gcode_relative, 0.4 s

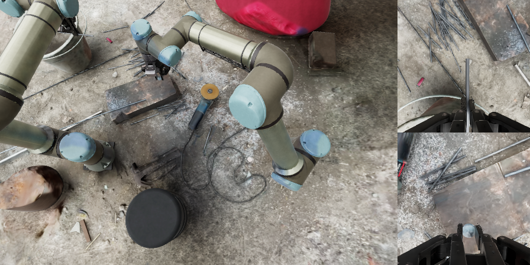R 366 175 113, -3 -3 -100, 0 100 -3, 23. L 473 503 298, -2 0 -100, -99 15 2, 6. Camera -207 -18 1082, 28 0 -96, -1 -100 -1

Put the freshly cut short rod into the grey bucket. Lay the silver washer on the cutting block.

T1 G91 G1 X-8.5 Y48.9 Z-12.6 A1.0 B-0.4 C0.0 S10.9
T2 G91 G1 X43.5 Y101.4 Z-0.9 A-0.3 B-0.5 C0.5 S0.0
